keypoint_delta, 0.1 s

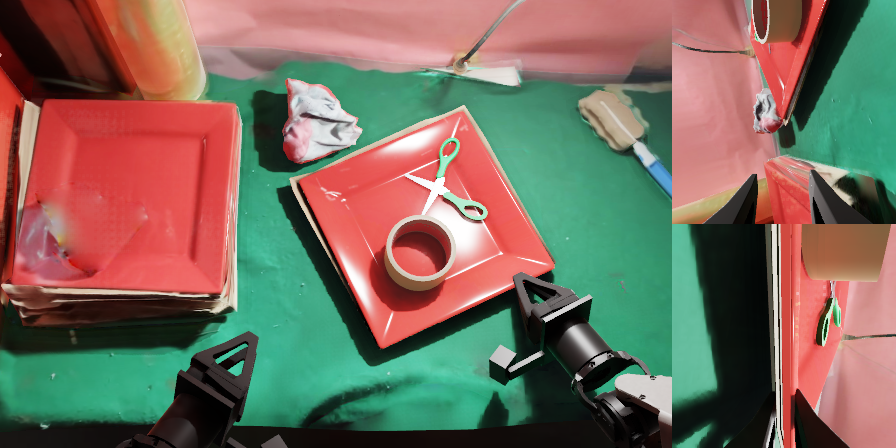R 241 923 250, -42 40 81, -16 -92 36, 11. L -99 824 146, 47 39 79, -23 92 -32, 31. Camera 946, 0 94 34, 100 0 0

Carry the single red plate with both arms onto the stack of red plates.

R527497527475490489477510480 L501499502501497499499506496
